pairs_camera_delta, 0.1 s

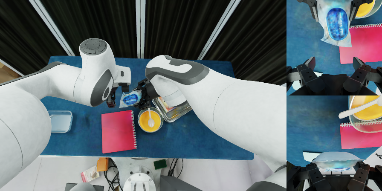R -39 13 739, -71 31 63, 4 92 -40, 67. L -135 1 694, -2 39 92, 6 92 -39, 80. Camera 832, 3 -38 -92

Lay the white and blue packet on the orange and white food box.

R: position x=+79 y=-24 z=+11 rotation rx=+1.4 ry=-3.7 rz=-8.2 grip=-17 | L: position x=+23 y=+8 z=-15 rotation rx=+1.5 ry=-2.9 rz=-12.3 grip=-10
